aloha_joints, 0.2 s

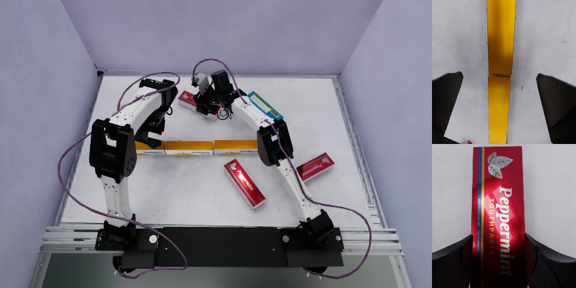R joints 29 161 144 -22 -25 -18, 564 78 36, 41 72 -56, 87 -50 0, 51. L joints -17 115 97 -81 -26 -109, 355 246 119, -1 49 -87, 100 0 -1, 91. Camera -160 6 960, 49 1 -87, 0 -100 -1
[-0.301, 2.004, 1.691, -1.408, -0.450, -1.905, 0.99, 0.503, 2.806, 2.512, -0.380, -0.441, -0.323, 0.56]

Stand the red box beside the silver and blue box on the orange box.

[-0.301, 2.004, 1.691, -1.408, -0.450, -1.905, 1.00, 0.502, 2.822, 2.540, -0.405, -0.441, -0.325, 0.49]
